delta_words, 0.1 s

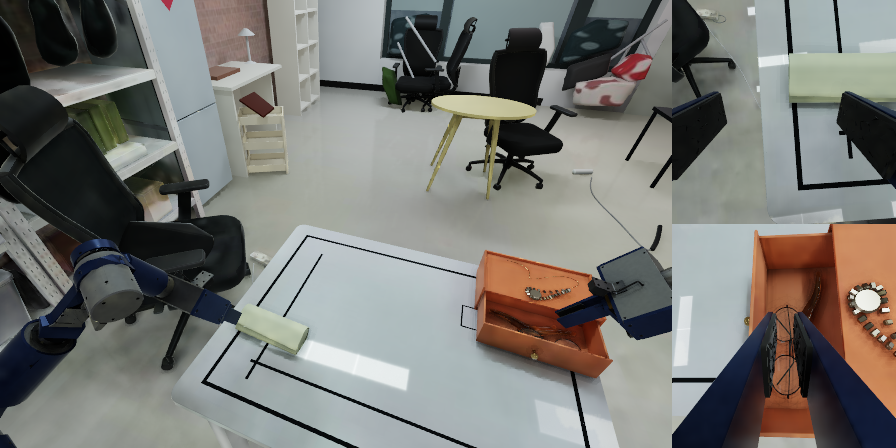R 469 541 400, -54 82 17, 37 4 93, 12. L -249 556 429, 19 89 42, 91 0 -42, 86. Base. Camera 654, 0 61 80, 100 0 0

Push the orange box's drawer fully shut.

R left 18 down 10 near 22 tipaway 3 tipright 3 close 1 L tipaway 0
